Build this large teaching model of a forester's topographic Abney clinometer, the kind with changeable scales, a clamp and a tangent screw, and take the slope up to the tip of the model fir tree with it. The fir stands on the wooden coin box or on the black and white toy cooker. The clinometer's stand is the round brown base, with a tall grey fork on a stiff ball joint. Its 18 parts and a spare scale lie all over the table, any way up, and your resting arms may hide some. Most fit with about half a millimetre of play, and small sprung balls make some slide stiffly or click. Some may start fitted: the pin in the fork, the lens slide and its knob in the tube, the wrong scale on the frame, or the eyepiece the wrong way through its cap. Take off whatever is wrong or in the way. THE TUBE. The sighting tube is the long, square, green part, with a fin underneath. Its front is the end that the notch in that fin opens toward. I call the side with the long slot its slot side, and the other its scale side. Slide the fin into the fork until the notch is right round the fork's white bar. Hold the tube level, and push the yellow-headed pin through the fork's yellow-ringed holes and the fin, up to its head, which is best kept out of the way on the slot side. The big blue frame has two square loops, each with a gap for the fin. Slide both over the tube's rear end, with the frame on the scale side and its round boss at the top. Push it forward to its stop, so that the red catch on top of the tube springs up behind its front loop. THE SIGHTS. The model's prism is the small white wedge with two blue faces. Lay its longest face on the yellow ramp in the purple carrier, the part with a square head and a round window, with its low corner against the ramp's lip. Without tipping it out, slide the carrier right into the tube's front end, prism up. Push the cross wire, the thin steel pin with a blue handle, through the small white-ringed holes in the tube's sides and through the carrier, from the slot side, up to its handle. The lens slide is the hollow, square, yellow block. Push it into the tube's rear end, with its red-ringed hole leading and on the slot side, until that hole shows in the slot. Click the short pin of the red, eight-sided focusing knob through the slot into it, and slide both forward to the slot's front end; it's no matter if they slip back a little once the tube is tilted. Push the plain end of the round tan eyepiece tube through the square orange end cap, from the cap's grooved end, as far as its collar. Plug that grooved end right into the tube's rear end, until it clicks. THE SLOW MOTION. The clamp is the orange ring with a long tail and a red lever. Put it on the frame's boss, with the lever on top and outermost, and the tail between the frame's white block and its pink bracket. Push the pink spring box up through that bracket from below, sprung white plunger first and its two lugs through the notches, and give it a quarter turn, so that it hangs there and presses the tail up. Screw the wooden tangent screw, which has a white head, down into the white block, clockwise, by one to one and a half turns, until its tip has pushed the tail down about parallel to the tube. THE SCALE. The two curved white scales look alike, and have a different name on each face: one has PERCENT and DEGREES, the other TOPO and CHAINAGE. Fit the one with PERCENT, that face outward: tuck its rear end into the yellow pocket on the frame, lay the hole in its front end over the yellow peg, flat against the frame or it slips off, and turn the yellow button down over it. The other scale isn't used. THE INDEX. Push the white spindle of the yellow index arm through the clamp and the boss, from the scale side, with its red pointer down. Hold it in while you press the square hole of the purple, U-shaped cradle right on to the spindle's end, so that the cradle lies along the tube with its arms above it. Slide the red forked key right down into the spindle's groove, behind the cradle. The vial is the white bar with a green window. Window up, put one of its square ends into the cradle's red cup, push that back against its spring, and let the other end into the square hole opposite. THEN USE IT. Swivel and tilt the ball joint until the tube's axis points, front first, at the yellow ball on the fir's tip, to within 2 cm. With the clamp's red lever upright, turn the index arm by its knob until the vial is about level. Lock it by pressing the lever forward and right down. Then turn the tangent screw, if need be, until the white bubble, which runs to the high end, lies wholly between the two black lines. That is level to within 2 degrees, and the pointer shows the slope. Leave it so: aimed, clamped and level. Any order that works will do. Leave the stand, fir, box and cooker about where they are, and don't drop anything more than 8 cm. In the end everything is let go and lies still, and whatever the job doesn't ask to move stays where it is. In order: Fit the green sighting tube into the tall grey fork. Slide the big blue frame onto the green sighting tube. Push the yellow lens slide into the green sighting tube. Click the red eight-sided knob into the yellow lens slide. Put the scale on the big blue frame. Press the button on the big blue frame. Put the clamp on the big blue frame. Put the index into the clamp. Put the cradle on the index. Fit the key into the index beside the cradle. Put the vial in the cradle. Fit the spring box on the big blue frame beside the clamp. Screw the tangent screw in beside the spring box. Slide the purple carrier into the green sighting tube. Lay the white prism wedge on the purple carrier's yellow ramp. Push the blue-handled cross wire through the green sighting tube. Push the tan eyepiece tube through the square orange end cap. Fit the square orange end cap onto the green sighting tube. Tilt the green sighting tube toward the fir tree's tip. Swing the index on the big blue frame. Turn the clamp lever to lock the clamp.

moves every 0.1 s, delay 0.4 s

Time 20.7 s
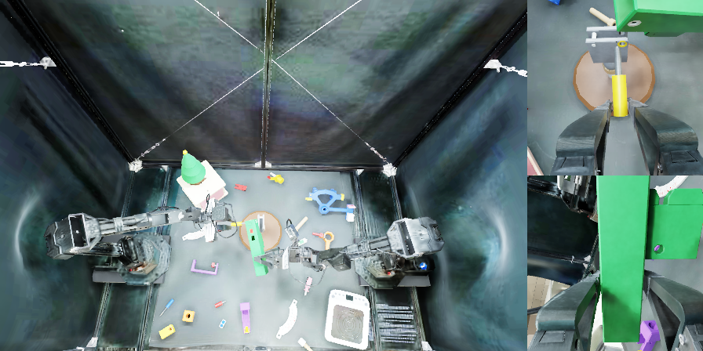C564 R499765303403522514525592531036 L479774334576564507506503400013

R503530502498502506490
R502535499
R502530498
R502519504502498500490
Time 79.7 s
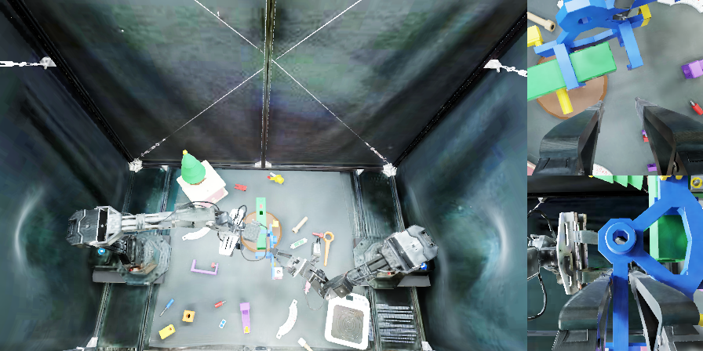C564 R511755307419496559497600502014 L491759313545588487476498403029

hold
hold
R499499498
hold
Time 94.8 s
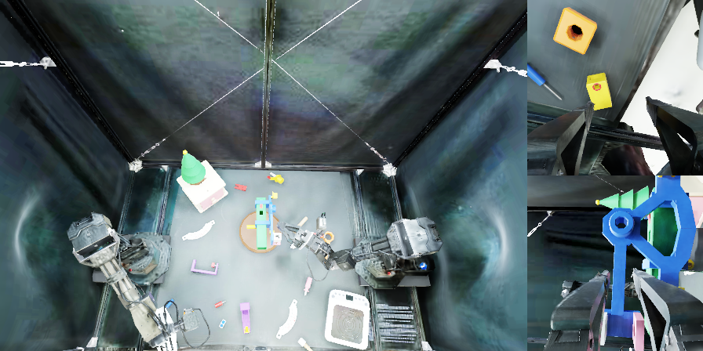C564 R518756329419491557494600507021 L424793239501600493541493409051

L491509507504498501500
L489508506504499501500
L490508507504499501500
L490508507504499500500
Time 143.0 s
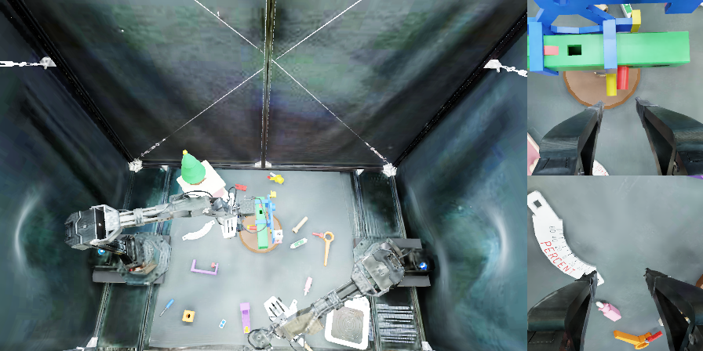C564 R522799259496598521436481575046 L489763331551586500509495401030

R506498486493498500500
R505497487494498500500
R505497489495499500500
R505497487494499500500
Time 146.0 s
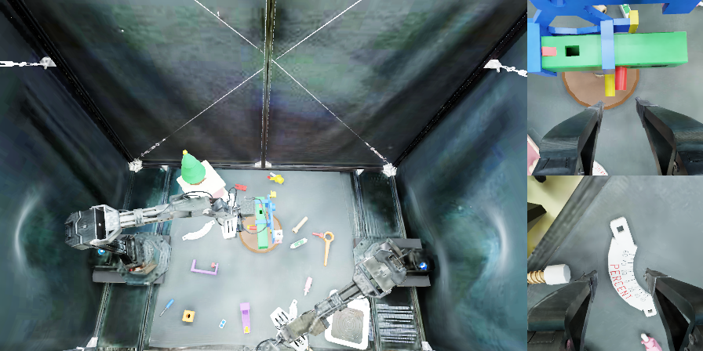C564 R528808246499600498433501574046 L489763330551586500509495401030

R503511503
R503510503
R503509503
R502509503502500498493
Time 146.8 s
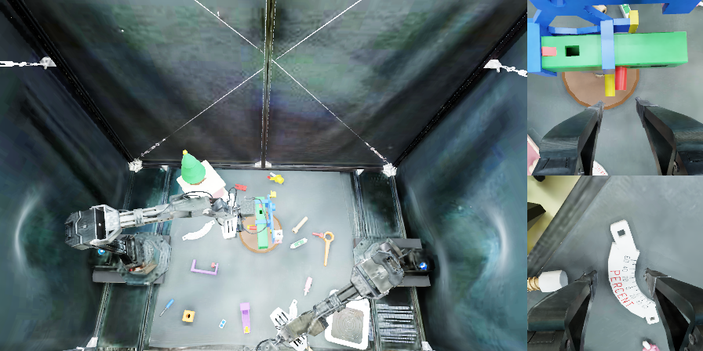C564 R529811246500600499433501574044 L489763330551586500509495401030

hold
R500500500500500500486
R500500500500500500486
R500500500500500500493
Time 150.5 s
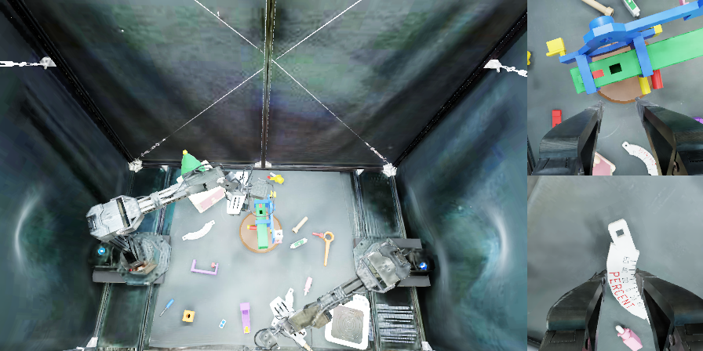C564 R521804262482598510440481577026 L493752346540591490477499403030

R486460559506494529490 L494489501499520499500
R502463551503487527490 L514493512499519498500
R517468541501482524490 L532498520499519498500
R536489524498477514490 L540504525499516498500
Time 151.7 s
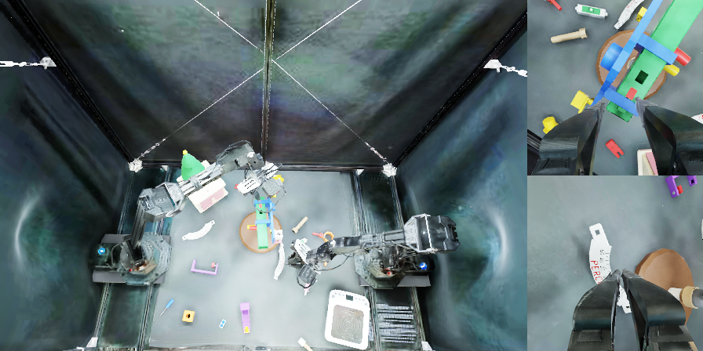C564 R527793302431568477431448550000 L507757354524591466421498439030

R499500493502496501500
R497496504500500504500 L499497500
R499501504 L499496500
R499502502 L500497500
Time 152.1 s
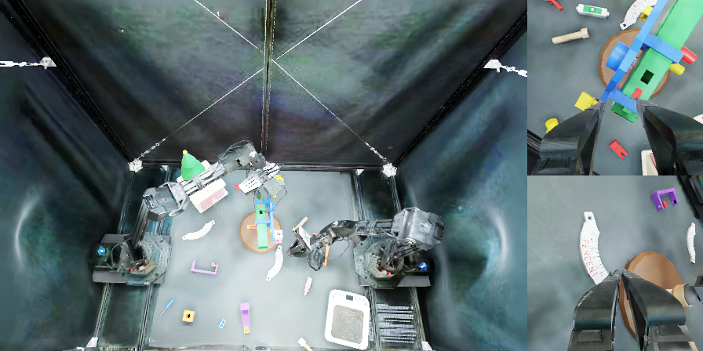C564 R528793305426558467433441546000 L507757354524591466421498439030

R500503501 L500496500
R500503501 L500496501
R495494492498500502540 L500498500
R490485484498499505540 L500498500
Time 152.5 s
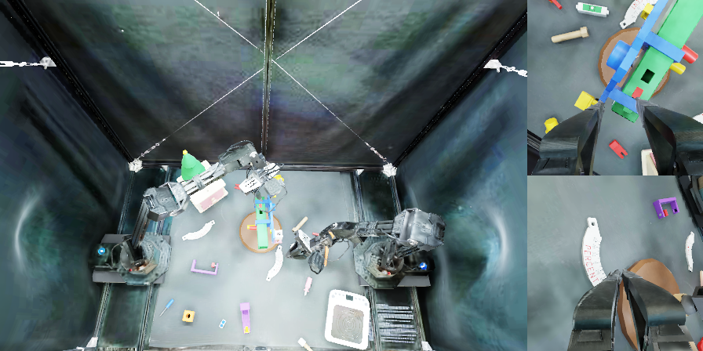C564 R527791306424555467436438545000 L507758354524591466421498439030

R484470471498498510535 L500498501
R481459463498497514515 L500498500
R477455462499498514500 L500498501
R474456464499499513500 L500498501
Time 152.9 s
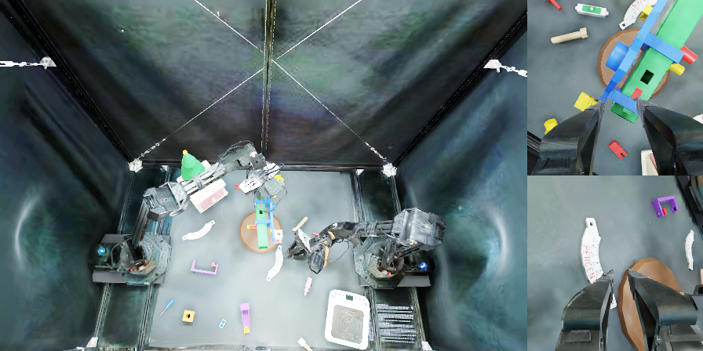C564 R526791304423554467437439547031 L507757354524591466421498439030

R468475484506503506500 L500498501
R464494503513505499500 L500498501
R472502510510506497500 L500498500
R473507511511505495500 L501498500
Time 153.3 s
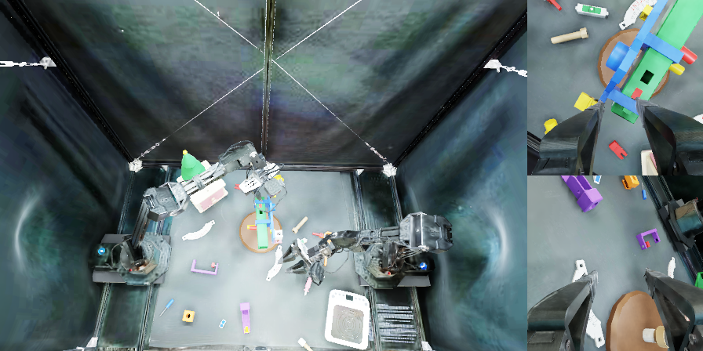C564 R520778291417542463444431546046 L507757354524591466421498439030

R470511511514505492500 L500498500
R469513510517505490500
R470514508518504489500
R474514505516504487500
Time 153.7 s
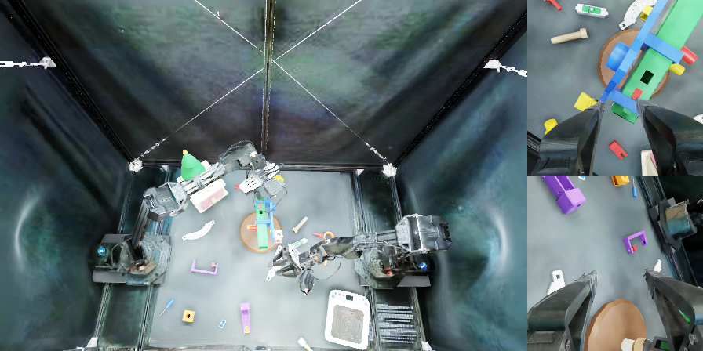C564 R511779293417549474444427539046 L507757354524591466421498439030

R476514503515503487500
R481514499515502486500
R484513497515501485500
R489512494512501484500
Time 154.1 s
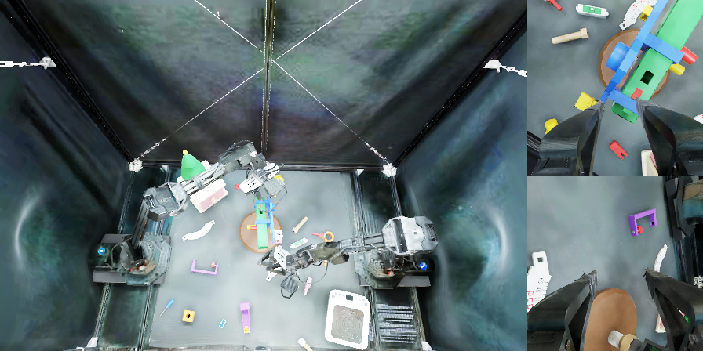C564 R502787297425566492435429526046 L507757354524591466421498439030

R493512494510502483500
R504512500505505483500
R513512505500509483500
R519510507496511483500
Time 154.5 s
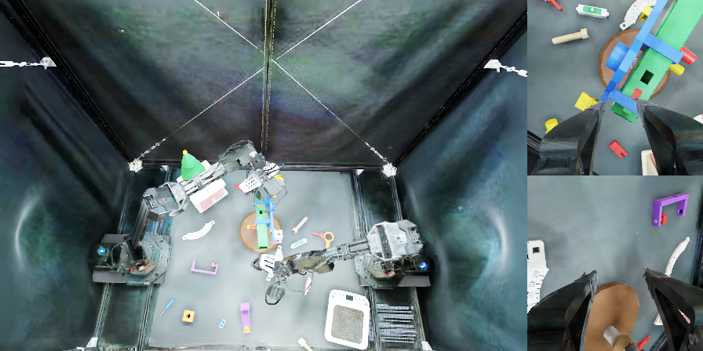C564 R498795297440580506421440515046 L507757354524591466421498439030

R521508508494512484500
R523506507492512484500
R523505504492510485500
R512500501494507491500
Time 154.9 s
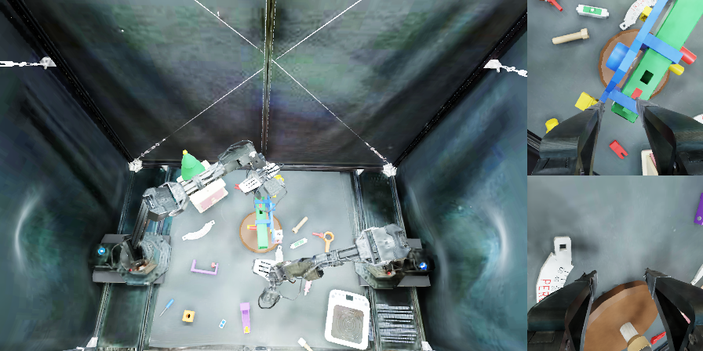C564 R504803297462592513410460520046 L507757354524591466421498439030

R510497499494506492500
R510497498493505492500
R510496499493505492500
R505496500495504495500
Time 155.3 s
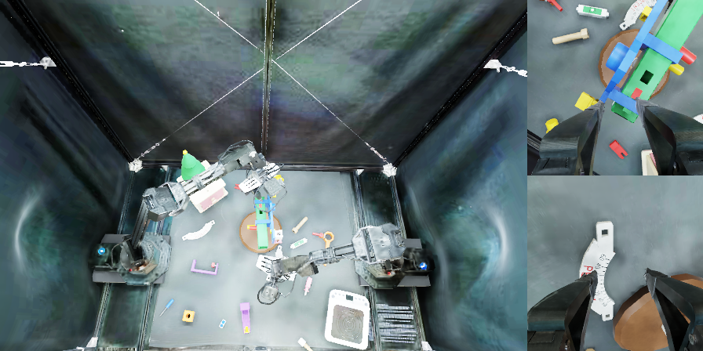C564 R514807299483598509408481534046 L507757354524591466421498439030

R501493504497503497500
R498491506498503498500
R498490508499503498500
R498491509499503499500
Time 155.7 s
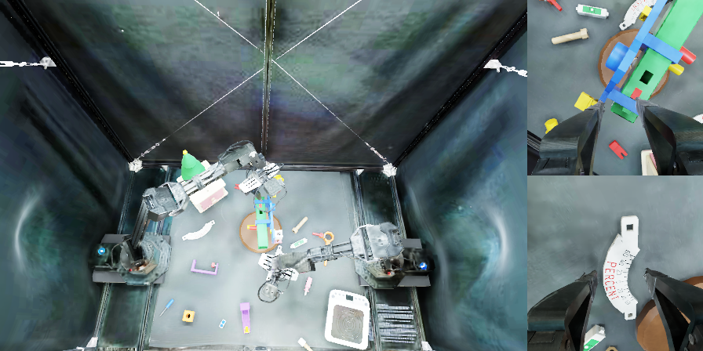C564 R519809298495600502409494540046 L507757354524591466421498439030

R498491509499503499500
R497490509498503499500
R496491507
R495492504
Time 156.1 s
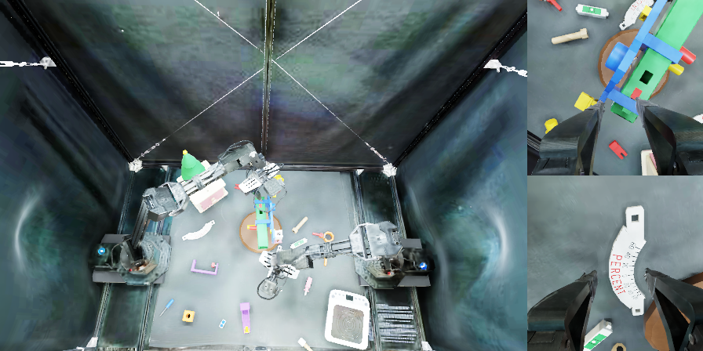C564 R521808300499600501410499544046 L507757354524591466421498439030

R494492502
R493493501
R494493501
R493493501
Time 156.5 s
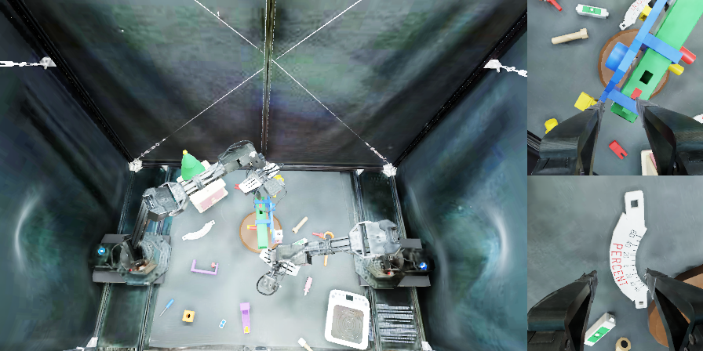C564 R522807302502600499412502547046 L507757354524591466421498439030

R495495501
R497496501
R498497501
R498497500
R499497500
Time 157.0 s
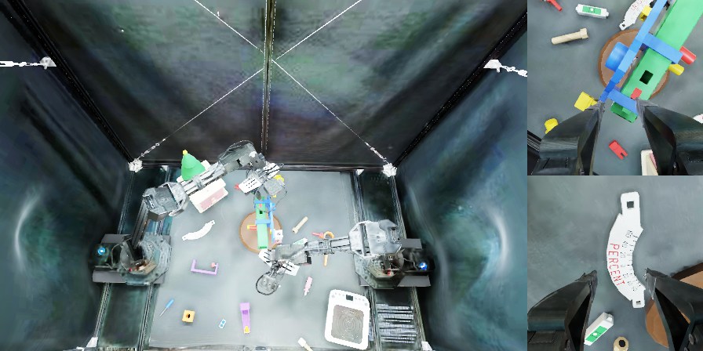C564 R520807302501600499411502546046 L507757354524591466421498439030

R500498500
R500498500
R500498500
hold
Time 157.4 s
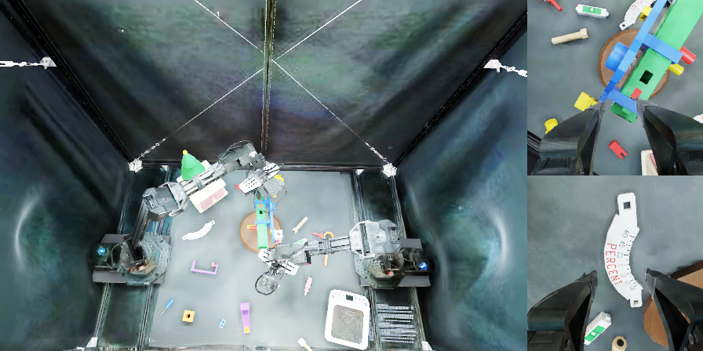C564 R520806302501600499411501546046 L507757354524591466421498439030

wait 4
R501506500
R501510499501500500500
R502512499
R504512498
R506514497
R507516497501500497500
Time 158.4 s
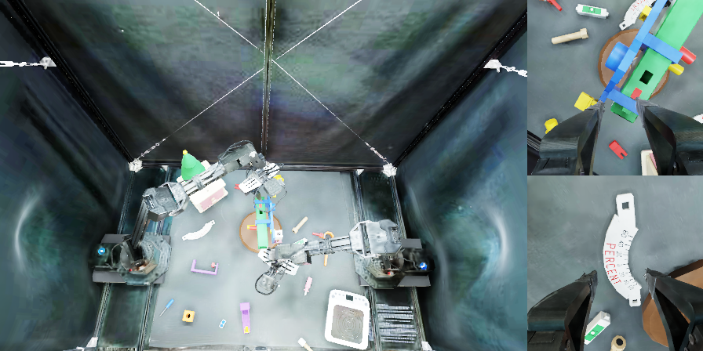C564 R519806302499600499411500546046 L507757354524591466421498439030

R506518497501500497500
R506518497501499497500
R506517496501499497500
R507514496501499497500
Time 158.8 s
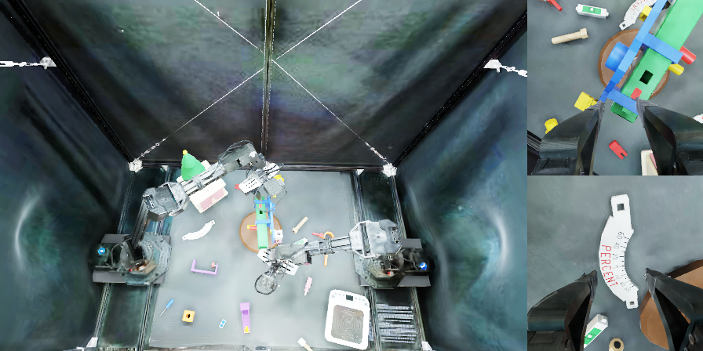C564 R519807302498600500411498546046 L507757354524591466421498439030

R506511496
R507511496500500497500
R506510497
R506510497500500497493
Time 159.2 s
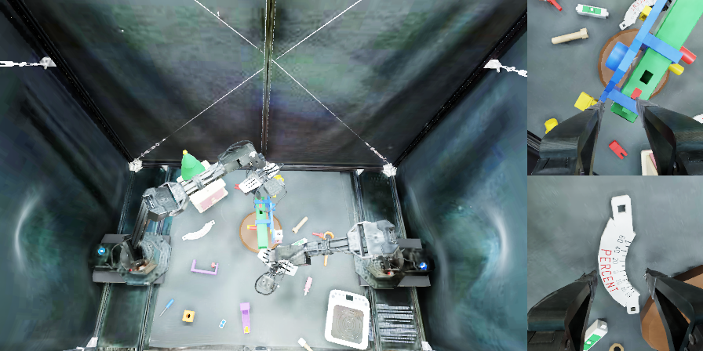C564 R519810302498600501411498546046 L507757354524591466421498439030

R505507497500500498493
R504505498
R501502499
hold
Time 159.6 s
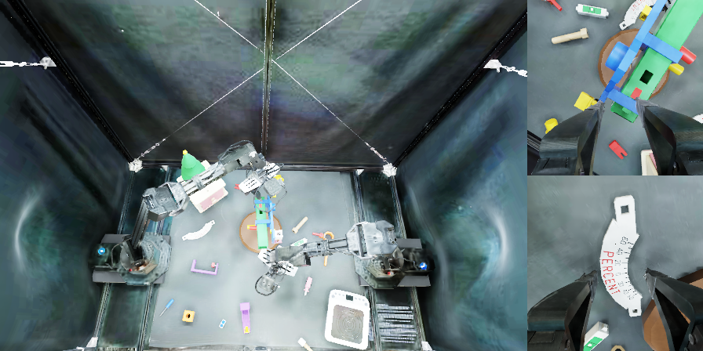C564 R520811302499600501411499546044 L507757354524591466421498439030

hold
R500500500500500500486
R500501500500500500486
R500501500500500500493
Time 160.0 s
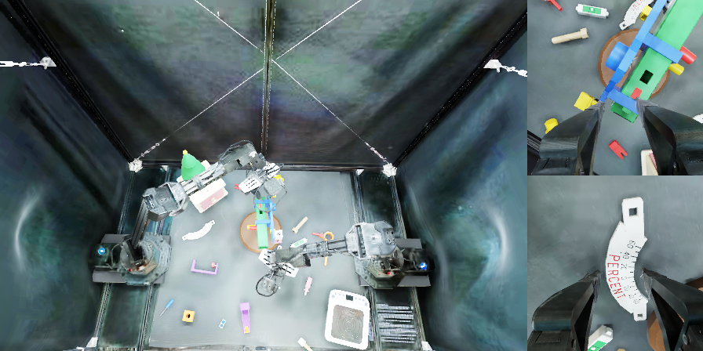C564 R520812301500600501411500546040 L507757354524591466421498439030

hold
hold
hold
R500500500500500500473
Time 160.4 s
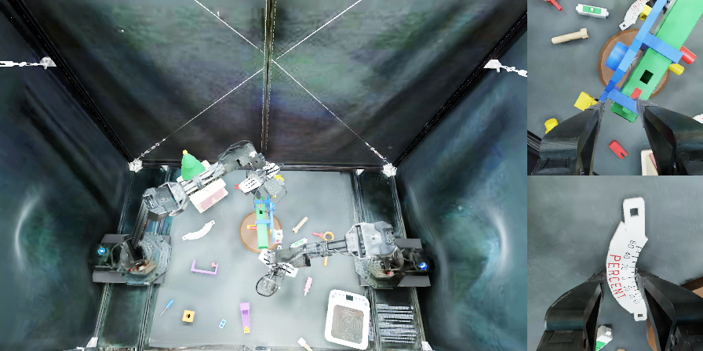C564 R520812301500600501411500546028 L507757354524591466421498439030

R500500500500500500473
R500500500500500500474
R500500500500500500475
R500500500500500500475
hold
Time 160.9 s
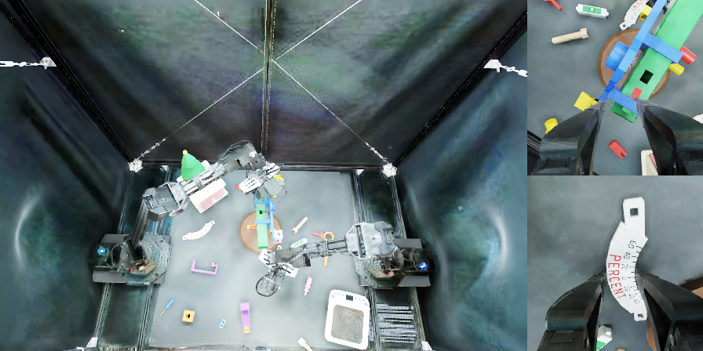C564 R520812301500600501411500546027 L507757354524591466421498439030

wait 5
R500500500500500500514
R500500500500500500509
R500500500500500500506
hold
hold
hold
R501501501
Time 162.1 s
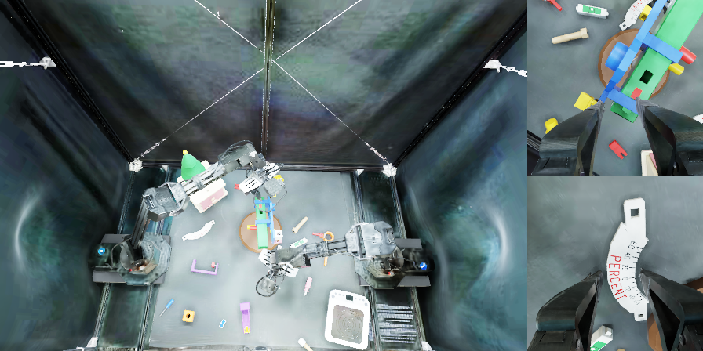C564 R520812301500600501411500546035 L507757354524591466421498439030

R501502502501501500500
R501502502
R502502501
R501502501500500500491
R501502501500500500491
R502502501500500499495
R503502500
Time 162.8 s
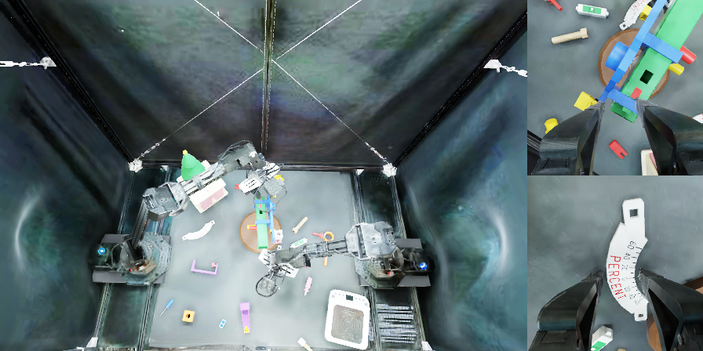C564 R520812301500600502411499546035 L507757354524591466421498439030

R502502500
R502501501
R501501500500500500473
R501501501500500500473
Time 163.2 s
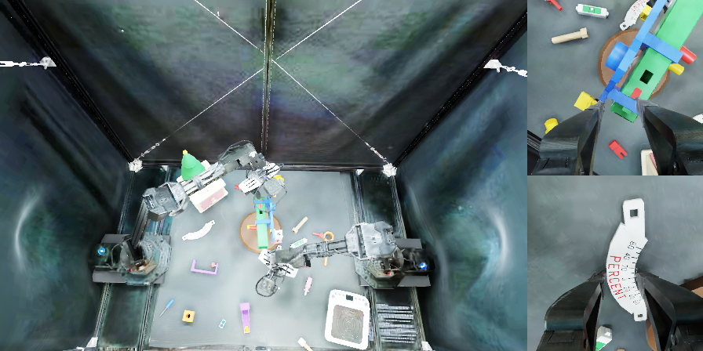C564 R520812301499600502411499546028 L507757354524591466421498439030

R501501500500500500474
R502501500500500499475
R502501500500500499475
R502501500
hold
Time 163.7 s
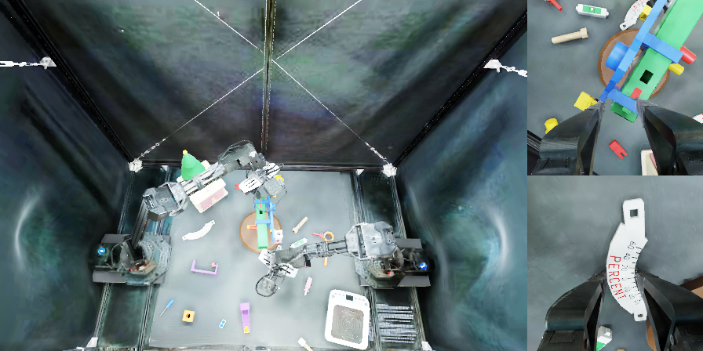C564 R520812301499600502411499546027 L507757354524591466421498439030

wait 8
R502501501
hold
hold
R502501501
hold
R500491500 L494497507496500500500
R500482500 L488495513491500501500
R500479495 L490497513493500501500
R496476490499498502490 L495501510496500501500
R492470486501493509490 L501503501
R491467482504488514490 L503504498
R493457481508481521490 L503504498
R496450482511476526490 L503504497
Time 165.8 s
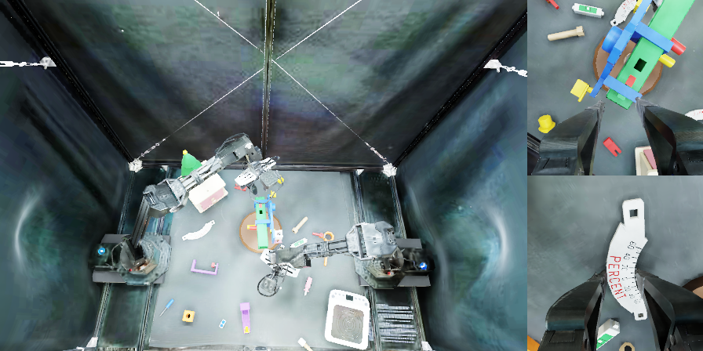C564 R523811301505600502411504546027 L503755358524588460422493438030

R502451492511476527490 L503504498
R508458503510478525490 L502502498
R518480525507488516490 L502501498
R524499540505497508490 L501500498
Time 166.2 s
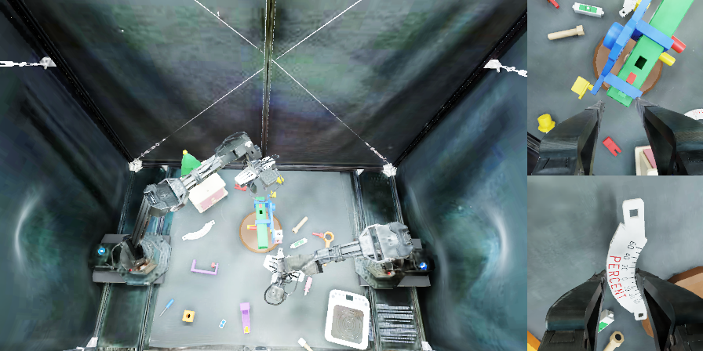C564 R523800295485599509405483527027 L503755358524588459422493438030

R531511549504503503490
R534513549503504501490
R530512543503504503490
R524512539502504505490
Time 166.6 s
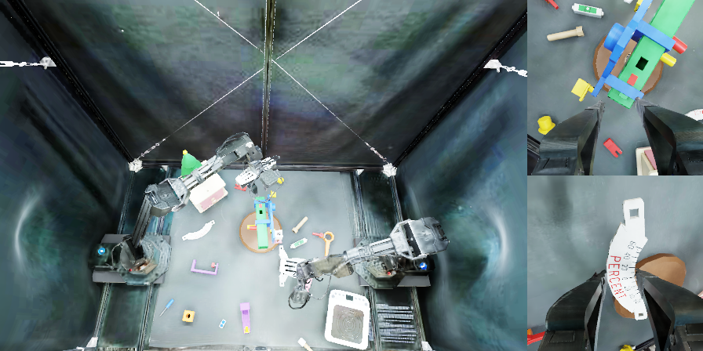C564 R530793300465593513407464508026 L504755358523588459421493439030

R495504536500502514490
R469498537499502523490
R455490542499502531490
R454486545499501534490
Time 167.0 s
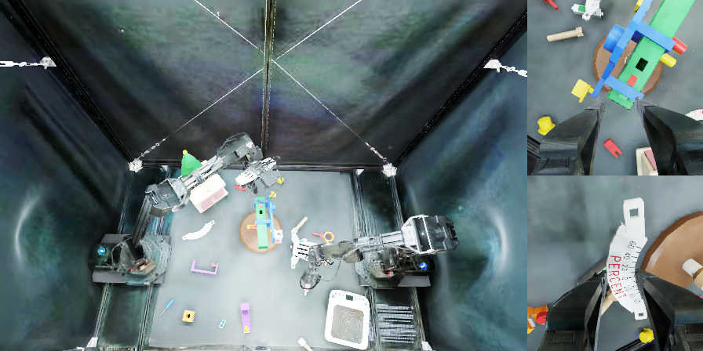C564 R541799317465592518408463511026 L504755358523588459421493439030

R461477550500501537490
R468470554501504539490
R481463554502504539490
R491459552503503539490
